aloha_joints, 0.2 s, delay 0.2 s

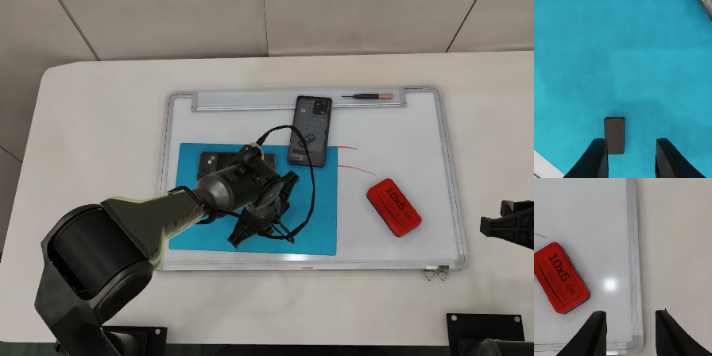R joints 0 42 -42 0 58 0, 199 -302 253, 56 4 -83, 1 -100 -5, 25. L joints -46 112 -64 0 45 -93, 246 58 50, 2 -2 -100, 75 -66 3, 26. Camera 2 12 874, 37 5 -93, 2 -100 -5
[-0.802, 1.952, -1.119, -0.007, 0.789, -1.628, 0.26, -0.005, 0.733, -0.734, 0.005, 1.019, -0.004, 0.25]

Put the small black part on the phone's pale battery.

[-0.797, 1.993, -1.103, -0.008, 0.745, -1.629, 0.27, -0.005, 0.733, -0.734, 0.005, 1.019, -0.004, 0.25]
